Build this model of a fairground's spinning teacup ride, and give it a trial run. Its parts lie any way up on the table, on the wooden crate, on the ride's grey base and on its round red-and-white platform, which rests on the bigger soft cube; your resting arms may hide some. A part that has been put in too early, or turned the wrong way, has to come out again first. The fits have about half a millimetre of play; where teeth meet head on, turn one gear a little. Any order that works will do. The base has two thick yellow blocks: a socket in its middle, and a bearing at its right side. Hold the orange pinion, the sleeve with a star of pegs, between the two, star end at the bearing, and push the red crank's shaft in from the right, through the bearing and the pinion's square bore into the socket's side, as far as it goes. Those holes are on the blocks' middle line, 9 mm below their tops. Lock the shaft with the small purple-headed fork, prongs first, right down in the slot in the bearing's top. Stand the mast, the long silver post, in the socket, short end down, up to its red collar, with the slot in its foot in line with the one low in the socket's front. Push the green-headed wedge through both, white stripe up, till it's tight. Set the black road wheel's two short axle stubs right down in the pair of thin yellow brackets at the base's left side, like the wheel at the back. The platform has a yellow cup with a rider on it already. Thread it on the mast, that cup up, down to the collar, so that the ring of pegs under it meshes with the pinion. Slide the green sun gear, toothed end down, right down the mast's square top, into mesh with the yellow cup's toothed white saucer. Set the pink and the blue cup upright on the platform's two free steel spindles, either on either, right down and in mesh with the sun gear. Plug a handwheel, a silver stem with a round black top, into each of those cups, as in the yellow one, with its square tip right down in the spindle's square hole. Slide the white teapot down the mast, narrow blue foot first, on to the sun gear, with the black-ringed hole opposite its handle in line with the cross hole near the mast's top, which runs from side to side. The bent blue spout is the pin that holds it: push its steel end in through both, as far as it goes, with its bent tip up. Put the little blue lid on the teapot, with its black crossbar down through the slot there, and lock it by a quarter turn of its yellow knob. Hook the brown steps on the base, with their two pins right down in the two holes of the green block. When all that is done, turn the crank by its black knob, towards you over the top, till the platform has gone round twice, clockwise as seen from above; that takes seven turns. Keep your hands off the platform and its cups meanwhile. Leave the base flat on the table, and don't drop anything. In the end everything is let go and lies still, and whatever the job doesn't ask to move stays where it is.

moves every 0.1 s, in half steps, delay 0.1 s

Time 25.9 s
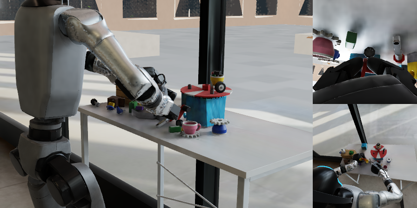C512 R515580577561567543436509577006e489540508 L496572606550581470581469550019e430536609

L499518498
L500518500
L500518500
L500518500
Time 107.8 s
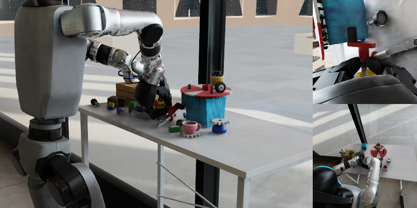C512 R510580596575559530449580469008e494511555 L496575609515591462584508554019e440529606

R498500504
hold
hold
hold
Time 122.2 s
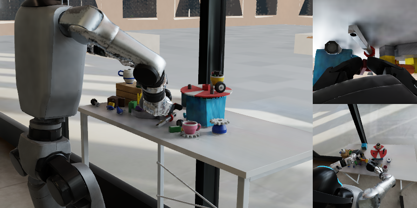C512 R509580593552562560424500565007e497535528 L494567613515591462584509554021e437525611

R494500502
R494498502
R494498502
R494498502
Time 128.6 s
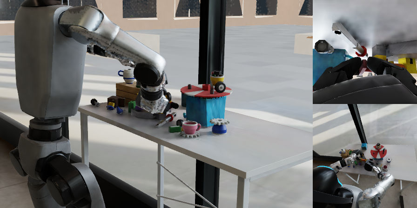C512 R506580596551563558424501565008e497534530 L494567613515591462584509554021e437525611

R498500504
R497500505
R497498505
R500500500
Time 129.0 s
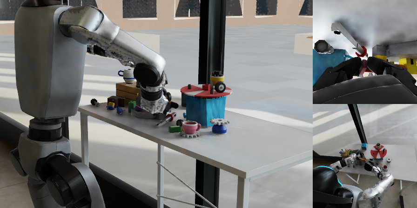C512 R506580596552563558425501566008e497535530 L494567613515591462584509554021e437525611

R500500500500500500500
hold
hold
R500500500500500500519
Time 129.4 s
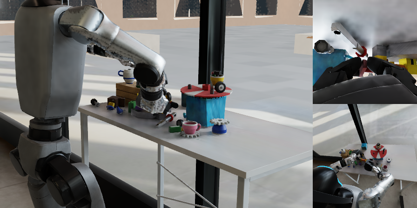C512 R506580596552563558425502566008e496535530 L494567613515591462584509554021e437525611

R498500501500500500519
R500500500500500500514
R500500500500500500510
R500500500500500500507
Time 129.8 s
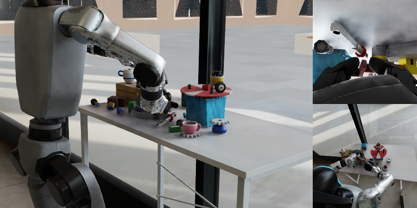C512 R506580596551563558425501566018e496535530 L494567613515591462584509554021e437525611

R500500500500500500506
R500500500500500500505
R500500500500500500505
R500500500500500500505
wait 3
R495494494 L496490498506504500521
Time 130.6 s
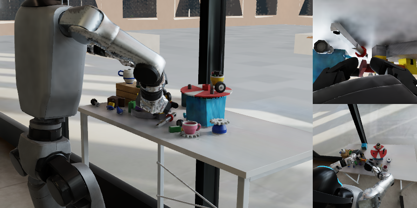C512 R506580596551563558425502566020e497534530 L494567613515591462584509554021e437525612

R489488491 L495480497511510501521
R480482486 L489466494521520500517
R476480484 L485458489527526500512
R479468482501502507500 L477458486537536500509
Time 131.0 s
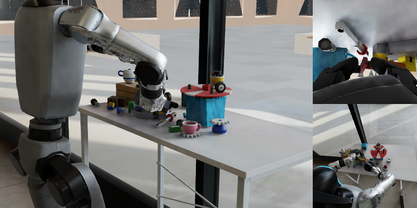C512 R505578594552564557425502566020e498532528 L493563613513594468588504548034e436523613

R483456480500504516500 L474460480544542502507
R494434478501512534500 L472476480549548502506
R504420478499518551500 L470490478549550502505
R513408478500526567500 L472514480547548502505
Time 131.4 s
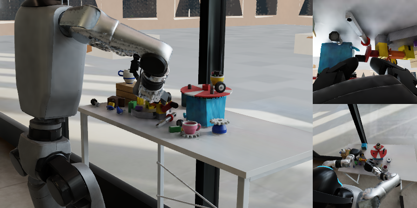C512 R504569590548569554429495570020e501526522 L488557611508599490597495524037e433517617

R513404478501528574500 L474526483545544500505
R513408475500530579500 L478538484541540501505
R514412474502530581500 L481542490537536500505
R514426474502530584500 L483546493533530498505
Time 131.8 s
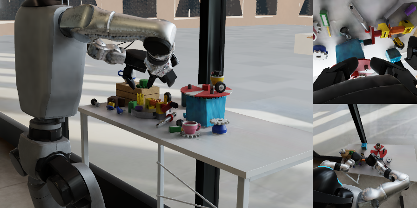C512 R509553585527585546451471582020e503513513 L483562608507599514600493496037e432516618

R516434476503530582500 L485548492528528499505
R517446477503530582500 L485546495524522500505
R523452475505530578500 L487542498521518500500
R526464475502530572500 L492528499513510499500
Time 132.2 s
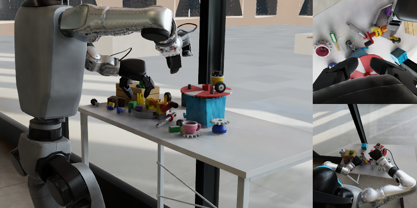C512 R513542579489590543490456589020e501505506 L480570607512595529597495478038e433519617

R526472478504528568500 L496514501506504500500
R524482482505526560500 L497506503
R527486482505524554500 L496506501
R524492482504522550500 L497504503
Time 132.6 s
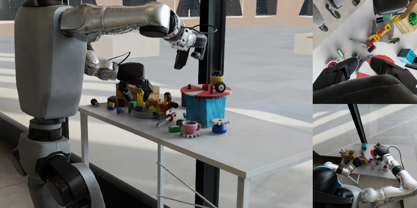C512 R517540576467583545518459589020e500504505 L480571607513594531597495476038e433521616

R522496483504522544500 L496504501
R515496490504514529500 L498504501
R510494496503508513500e499512496 L498504501
R506492500
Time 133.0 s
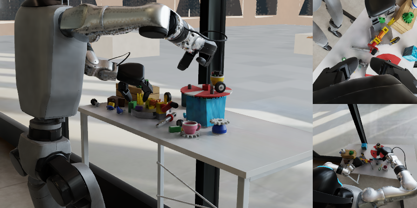C512 R519541573454574549536465587021e500504504 L480572608512594531597495476038e433521616

R505488503
R507484505505500496500
R504490502
R504492502
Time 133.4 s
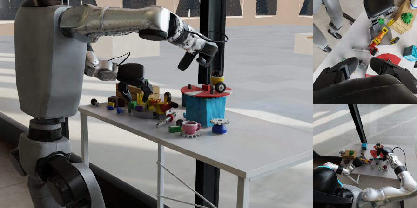C512 R520540573453573550537465586021e500505504 L480572608512594531597495476038e433521616

R501494502
hold
hold
hold
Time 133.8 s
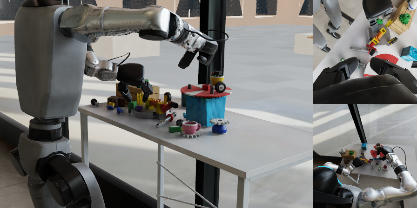C512 R520539574453573551537464586021e500505504 L480572608512594531597495476038e433521616

L501506502
L502514506
L504520507
L505520509
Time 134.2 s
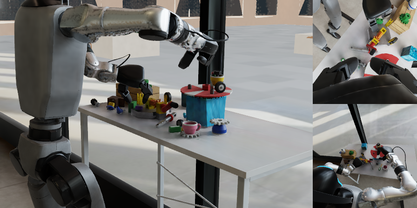C512 R520539574454573551537464586021e500505504 L480574608512594531597496476038e432522616

L505512506
L502512506
L504512505
L504514505498496501500
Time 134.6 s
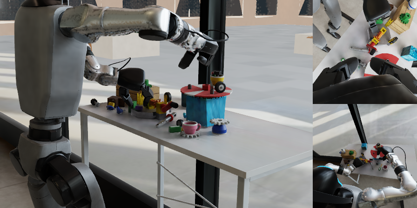C512 R520539574454573551537464586021e500505504 L480577609513594531597495475038e432524615

L504514505
L502514506
L501508504
L501502504
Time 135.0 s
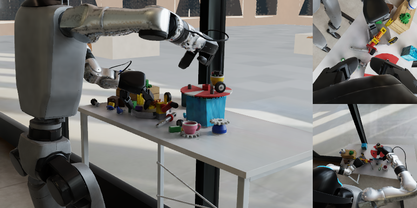C512 R520539574454573551537464586021e500505504 L481579610512594531597496476038e432526614

L501500502500500500460
L501500502500498500460
L500500503500498500472
L498500501500498500484
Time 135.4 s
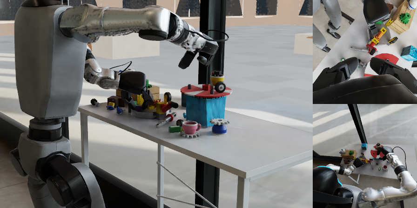C512 R520539574454573551537464586021e500505504 L481579610512594531597495476020e432526614

L498500501500498500484
L498500501500498500484
hold
hold
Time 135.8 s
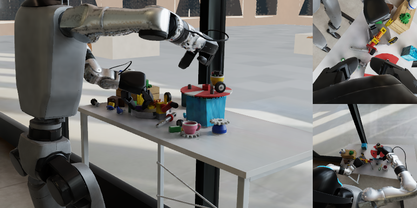C512 R520539574454573551537464586021e500505504 L481579610512594532597495477020e432526614

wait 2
L500486500
L500472500
L492458491493504495490
L483452483488508492490
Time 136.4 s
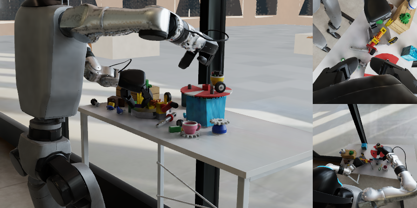C512 R520539574454573551537464586021e500505504 L480576610511594531597496478020e431524616

L471450485483520480490
L467446486481530469490
L445466511492538473490
L428490524505544482490
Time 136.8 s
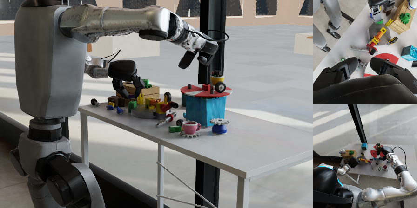C512 R520539574454573551537464586021e500505504 L474569612524595522594483470020e422519621

L419518531516540500490
L418538524517534514490
L425546515516526521490
L430548514514520522490
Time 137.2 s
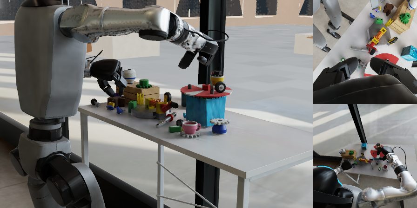C512 R520539574454573551537464586021e500505504 L460572619529593524585487449020e411514623

L446548508510516518490
L459548504508512515490
L474544501504506510490
L484538500502502506490
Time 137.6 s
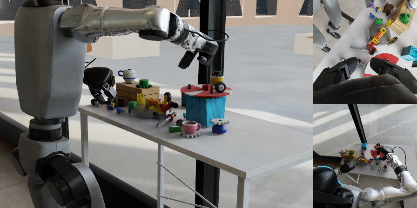C512 R520539574454573551537464586021e500505504 L453578620523593527582496443020e409515623

L490524501
L494510502
L495504504
L496504501
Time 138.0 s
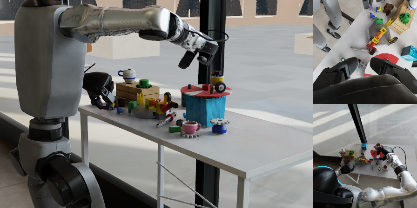C512 R520539574454573551537464586021e500505504 L452581620522593528582497442020e410518623

L496504501
L494504500
L494504500
L496502501
L497502500
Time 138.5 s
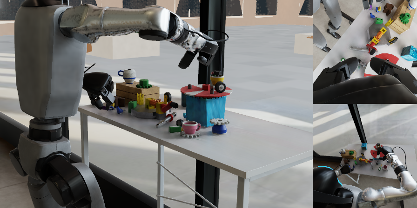C512 R520539574454573551537464586021e500505504 L452581620522593528582497442020e410518623

hold
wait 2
L500506500497502500490
L500512500496506501490
L500512500496506501490
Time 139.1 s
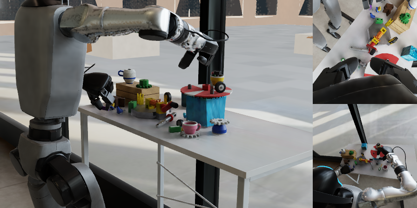C512 R520539574454573551537464586021e500505504 L452582620522594527581497441020e410518623

L502512499498506501490
L502514499497506500490
L502512499
L502506499
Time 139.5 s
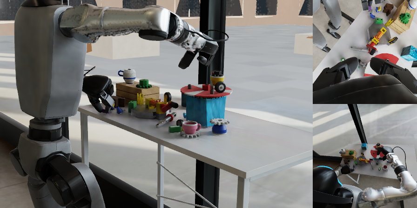C512 R520539574454573551537464586021e500505504 L452584621523594525579497439020e411519622

L502502499
hold
hold
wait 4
L500500500
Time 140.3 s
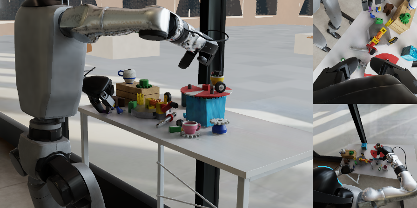C512 R520539574454573551537464586021e500505504 L452584621523594524579496439020e411520622

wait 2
L498498501
L498496501
L498496501
hold
L501496502502500499527
L501496502502500499527
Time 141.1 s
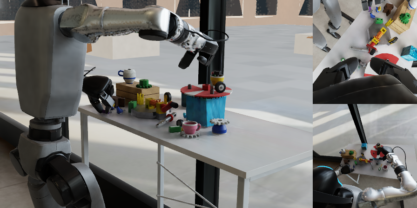C512 R520539574454573551537464586021e500505504 L452584620523594524579496439020e411520622

L501498502502500499522
L503496503503500497514
L503496503503500497510
L503498503502500499507
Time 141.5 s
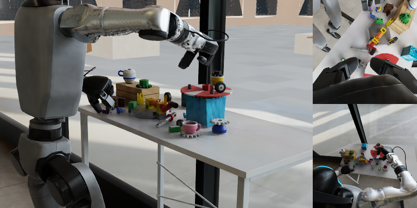C512 R520539574454573551537464586021e500505504 L452584620522594524579497439033e411520622

L501498502500500500506
L501498502500500500506
L500500500500500500505
L500500500500500500505
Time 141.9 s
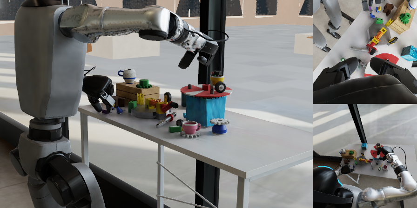C512 R520539574454573551537464586021e500505504 L452584621523594525579497439035e411519622

L502500499499500498505
L500500500500500500505
L500500500500500500505
L497490497500500500505
L495476494500500500505
L491456487505500496505
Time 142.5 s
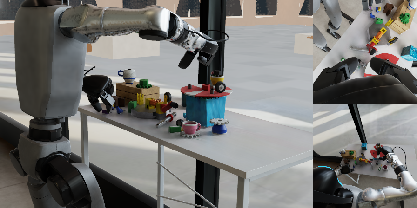C512 R520539574454573551537464586021e500505504 L452583621523594525579497439035e410518623

L488444484508500493505
L490448482518500484506
L493460483528498478506
L497482484533498474506
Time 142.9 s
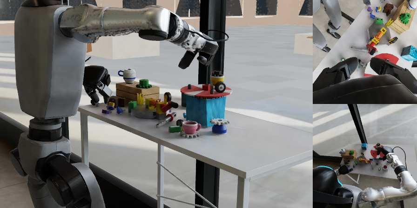C512 R520539574454573551537464586021e500505504 L450574619529590534580497440036e406515623

L496496490533498474506
L498512491529498475505
L497520497527498476505
L497522500523498480505
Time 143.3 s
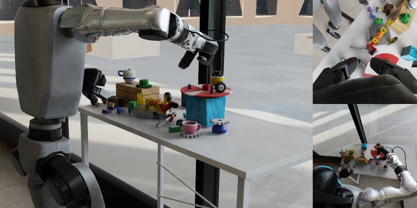C512 R520539574454573551537464586021e500505504 L449577616539578548580496440037e406522621

L497520503519498486505
L500510503512498492505
L501504502506500495505
L499500498502500499505
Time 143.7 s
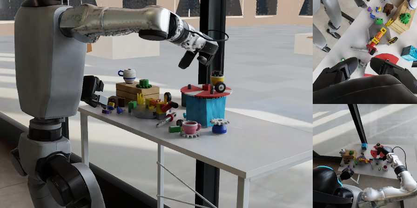C512 R520539574454573551537464586021e500505504 L449580617543571555581497441037e407528619

L497500497500500500505
L496502495
L498502494
L499500496
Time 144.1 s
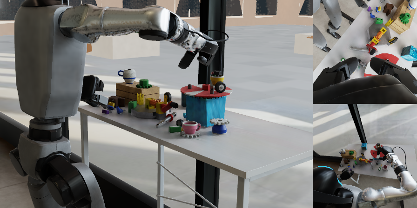C512 R520539574454573551537464586021e500505504 L449580617543571555581497441038e407528619

L497502497
hold
hold
hold
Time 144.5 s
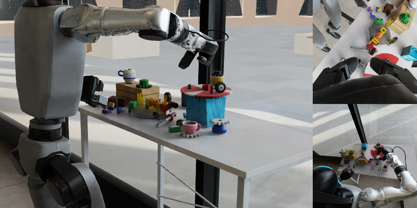C512 R520539574454573551537464586021e500505504 L449580616543571555581497441038e407529619

L505508506
L509514513
L509514513
L508514515
L508512512
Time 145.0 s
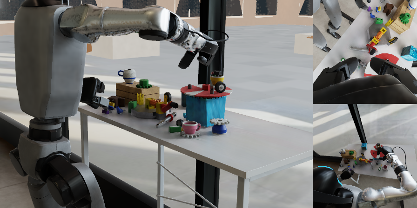C512 R520539574454573551537464586021e500505504 L450582618544571555580496440038e407530618

L509514513
L508510512
L506510510
L506510510
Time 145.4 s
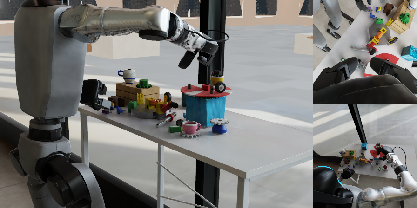C512 R520539574454573551537464586021e500505504 L451583619544571555580496440038e408531618

L505508509
L502504506
L502504506500498500460
L502504506500498500460
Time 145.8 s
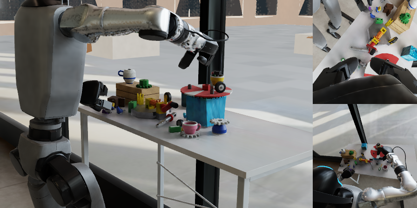C512 R520539574454573551537464586021e500505504 L452584620544571555580496441031e408531617

L502504506500498500472
L501502504500498500484
L500502503500498500484
L500502503498498501484
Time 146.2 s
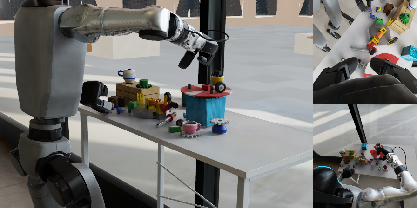C512 R520539574454573551537464586021e500505504 L452585620544571555580496441020e408532617

hold
hold
hold
hold
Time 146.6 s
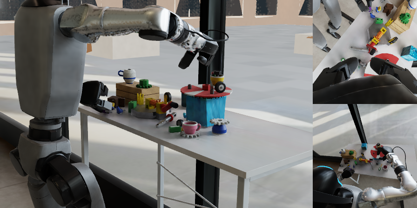C512 R520539574454573551537464586021e500505504 L452585620544571555581496441020e408532617

hold
L498490501
L499478498
L505464496497498500490
L512456489493498495490
L524448487483490496490
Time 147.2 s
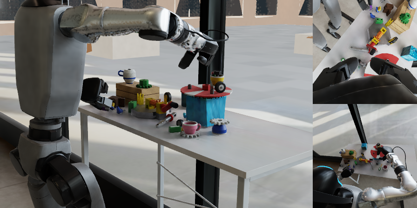C512 R520539574454573551537464586021e500505504 L452581621541573555582497443020e408528619

L535444483473482497490
L550436478460474497490
L557432477453468498490
L565428475445460498490
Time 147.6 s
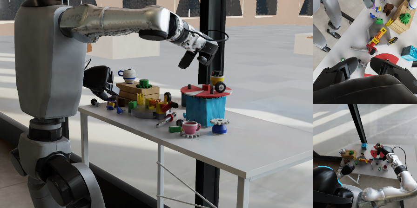C512 R520539574454573551537464586021e500505504 L458572618535581547588489455020e410523621

L574426472439456497490
L581432471436452497490
L585436473435452496490
L584448477435450496490
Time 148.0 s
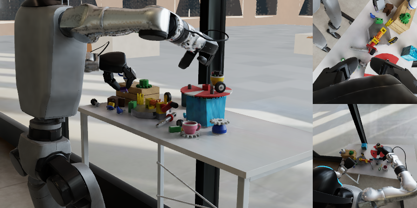C512 R520539574454573551537464586021e500505504 L471562610522596519597480489020e418521621

L582454484438450496490
L579466490444452496490
L574474494448452495490
L568484496452456494490
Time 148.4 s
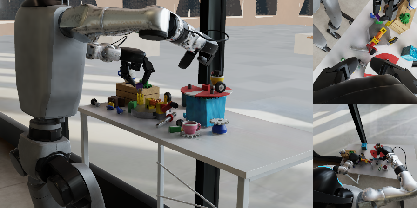C512 R520539574454573551537464586021e500505504 L483558605518598492597484518020e427524617

L562490498454458495490
L555498502460462497490
L549502502463464498490
L544506502469470498490
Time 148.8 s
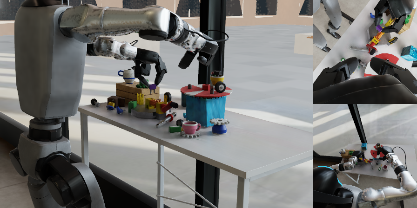C512 R520539574454573551537464586021e500505504 L493559602521593470590493543020e435529611

L538508501473474497490
L528514505483482496490
L518518505490488495490
L511516506498494494490
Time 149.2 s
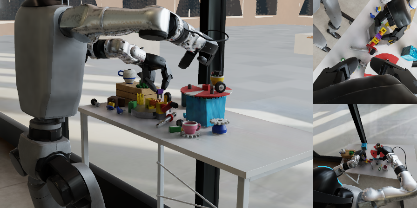C512 R520539574454573551537464586021e500505504 L498562601525588459583502555020e439531605

L511510504
L511500504
L510494502
L506492500
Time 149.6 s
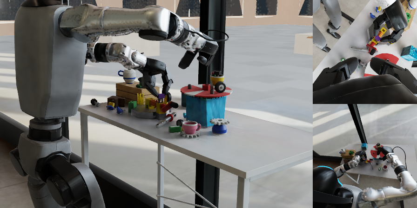C512 R520539574454573551537464586021e500505504 L499566601527587458583502556020e439533604

L504490502
L506490500
L506490500
L504492502
